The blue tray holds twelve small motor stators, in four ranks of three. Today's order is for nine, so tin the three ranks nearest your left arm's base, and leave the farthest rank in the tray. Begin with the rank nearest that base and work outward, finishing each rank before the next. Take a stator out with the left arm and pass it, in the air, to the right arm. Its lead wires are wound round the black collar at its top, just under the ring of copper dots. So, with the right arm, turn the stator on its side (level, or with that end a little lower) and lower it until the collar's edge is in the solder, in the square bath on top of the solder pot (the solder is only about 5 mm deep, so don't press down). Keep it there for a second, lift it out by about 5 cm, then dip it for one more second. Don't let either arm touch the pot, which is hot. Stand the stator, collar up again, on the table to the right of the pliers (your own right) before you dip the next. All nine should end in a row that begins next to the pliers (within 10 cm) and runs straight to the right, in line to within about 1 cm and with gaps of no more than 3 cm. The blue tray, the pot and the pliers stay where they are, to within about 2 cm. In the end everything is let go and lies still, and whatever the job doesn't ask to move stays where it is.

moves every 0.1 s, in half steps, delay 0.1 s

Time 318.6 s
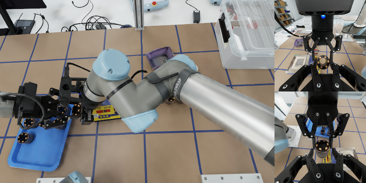C565 R438638294447585495489500599072 L437633293578562509511500401051

R495516495
R495512497500500500460
R497510497500500500460
R497508497500500500460
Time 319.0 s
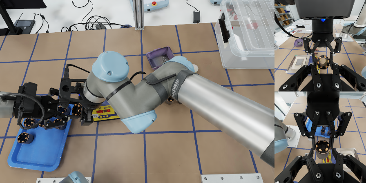C565 R437639294447585495489500599072 L437633293578562509511500401051

R499508496
R499506496498500500460
R500506498498500500460
R500504500498500499460 L502500500498500499519
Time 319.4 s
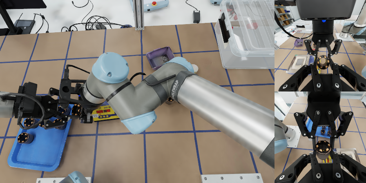C565 R437640293447585495489499599050 L437633294578562509511501401051

R500504500498500499460 L502500500498500499519
R504498501 L496492499498500499519
R509490502 L489486499500500500519
R515478502 L481478499500500500515
